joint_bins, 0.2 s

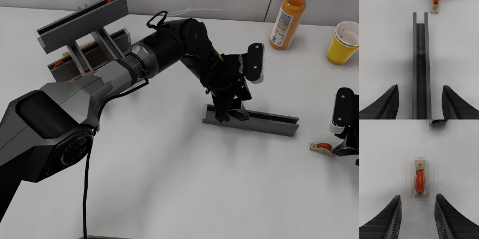R joints -11 108 -64 15 52 -96, 337 -317 60, 3 24 -97, 97 -23 -2, 31. L joints -37 142 -126 -34 61 71, 391 -119 80, -7 -59 -80, -100 8 3, 42. Camera 25 -23 687, 47 5 -88, 10 -100 0

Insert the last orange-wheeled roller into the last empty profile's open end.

128 129 128 128 127 128 78 128 128 128 128 128 128 108
